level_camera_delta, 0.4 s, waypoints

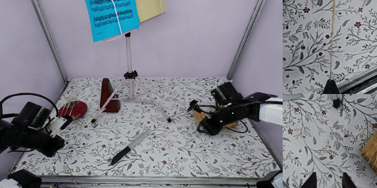R 247 542 416, -34 88 33, 71 2 70, 34. L -317 542 336, 19 90 39, 88 2 -48, 1. Camera 663, -1 65 76, 100 2 0

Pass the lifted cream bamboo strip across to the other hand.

R413467488503455507501 L566473503499551499499
